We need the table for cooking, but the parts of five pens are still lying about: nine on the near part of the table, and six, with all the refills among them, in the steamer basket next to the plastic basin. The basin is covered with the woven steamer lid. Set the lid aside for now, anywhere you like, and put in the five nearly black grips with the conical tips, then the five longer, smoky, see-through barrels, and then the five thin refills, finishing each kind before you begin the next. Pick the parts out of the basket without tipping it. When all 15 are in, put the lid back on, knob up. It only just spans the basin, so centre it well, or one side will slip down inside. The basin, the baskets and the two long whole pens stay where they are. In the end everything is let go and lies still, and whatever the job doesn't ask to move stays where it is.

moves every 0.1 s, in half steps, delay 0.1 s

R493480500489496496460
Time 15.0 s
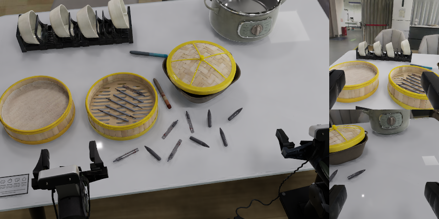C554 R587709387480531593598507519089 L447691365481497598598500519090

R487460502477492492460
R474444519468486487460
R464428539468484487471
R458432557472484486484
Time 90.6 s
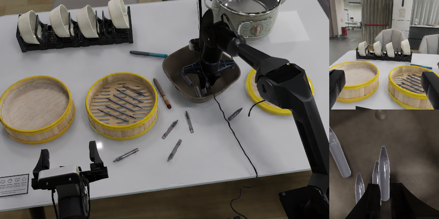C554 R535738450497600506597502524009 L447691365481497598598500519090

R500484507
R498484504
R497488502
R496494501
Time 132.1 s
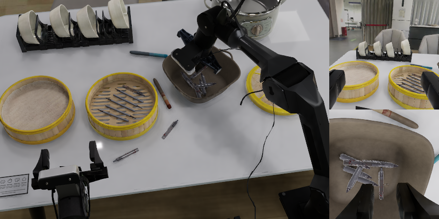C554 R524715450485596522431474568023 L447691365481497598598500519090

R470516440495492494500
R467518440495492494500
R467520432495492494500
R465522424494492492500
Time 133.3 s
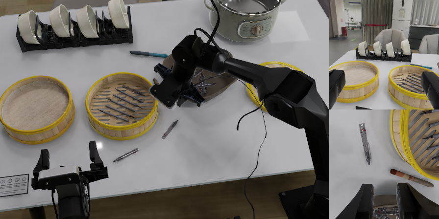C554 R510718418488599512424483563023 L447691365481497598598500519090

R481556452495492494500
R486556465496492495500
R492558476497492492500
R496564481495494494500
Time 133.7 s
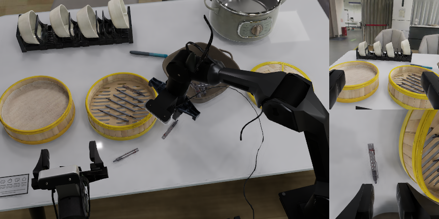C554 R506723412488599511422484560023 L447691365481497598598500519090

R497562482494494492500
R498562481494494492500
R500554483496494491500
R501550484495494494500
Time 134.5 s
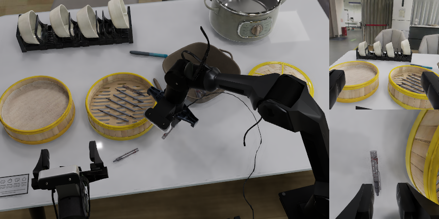C554 R506730411489599509420485559023 L447691365481497598598500519090

R505544486494494492500
R505540486494494492500
R505536486494496492500
R506534488495496494500
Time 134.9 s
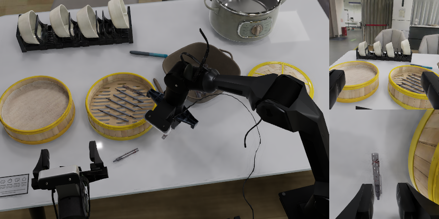C554 R505732410489599509419486557023 L447691365481497598598500519090

R506532488495496494500
R506532488495496494500
R504528489495496494500
R502518493
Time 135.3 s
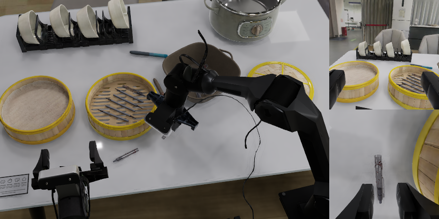C554 R506734410490599507419488557023 L447691365481497598598500519090

R501508494
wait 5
R503508500
R503514500499502496500
R503512500
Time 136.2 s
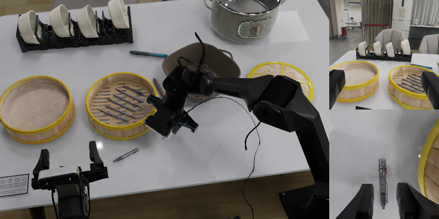C554 R506737409492599506418490556023 L447691365481497598598500519090

R501514502
R498512504499500498500
R499514506
R499518506499500498500
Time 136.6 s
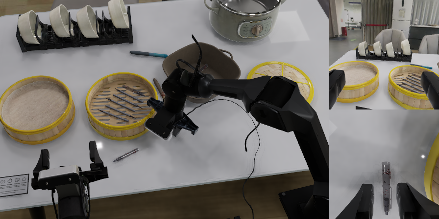C554 R507739408494600504418492556023 L447691365481497598598500519090

R498510507
R495504506
R495502506
R496502508
R496500508
R495500506
R496502505
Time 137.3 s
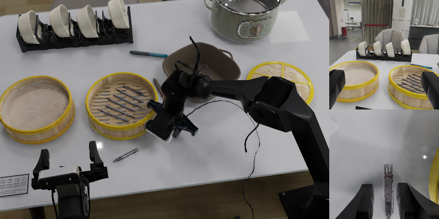C554 R507741408495600504417493556023 L447691365481497598598500519090

R498502504
hold
R498502501500500500477
R500502500500500500477
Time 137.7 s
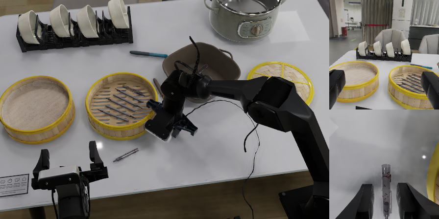C554 R506741408494600504417493556017 L447691365481497598598500519090

R500500500500500500490
R502500499499500498493
R502500499499500498493
R502500499499500498493
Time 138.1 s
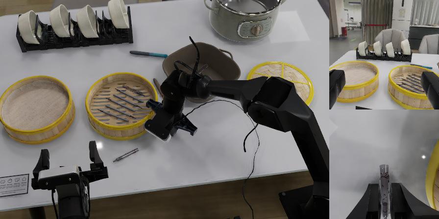C554 R506741408494600504417493556008 L447691365481497598598500519090

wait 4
R502482499500502500493
R502462499501504502493
R502422503502514503493
R504382509505526506493
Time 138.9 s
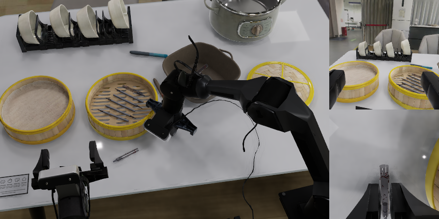C554 R506740408495600504418493557008 L447691365481497598598500519090

R517358532506534511493
R531356554507538512493
R544394572507536512493
R552428579507534510493
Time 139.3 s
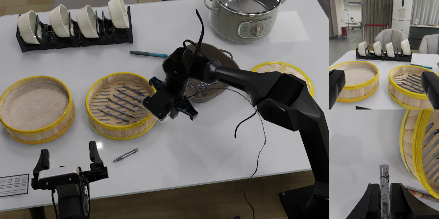C554 R507722414491599508428488569008 L447691365481497598598500519090

R552450579506530508493
R537462555505522506493
R536472558505522506493
R537484565503524508493
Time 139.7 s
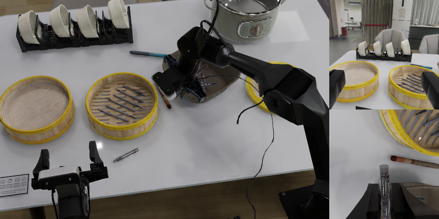C554 R514716425489599511440484578008 L447691365481497598598500519090

R543490578503528508493
R537492562502522506493
R535508556500522503493
R532520556500524503493
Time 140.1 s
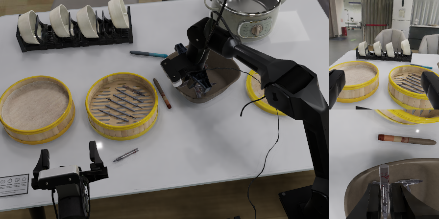C554 R520716435489598513450483585008 L447691365481497598598500519090

R533530560497526502493
R529520548498522501493
R521520534498522501493
R511520522498520501493
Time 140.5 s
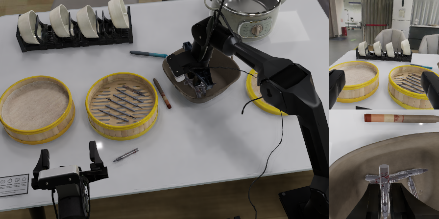C554 R525723442491599511459486590008 L447691365481497598598500519090

R509520518498520501493
R508516517498518501493
R509508518500516503493
R508498517501512502493
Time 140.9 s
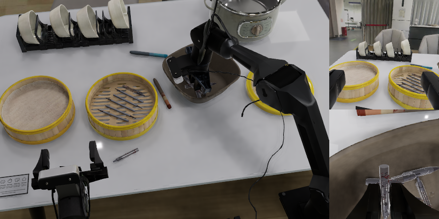C554 R526730443494599508467490594008 L447691365481497598598500519090

R505494514502512503493
R503494510502514503493
R503496510502516503493
R504500509501516502493
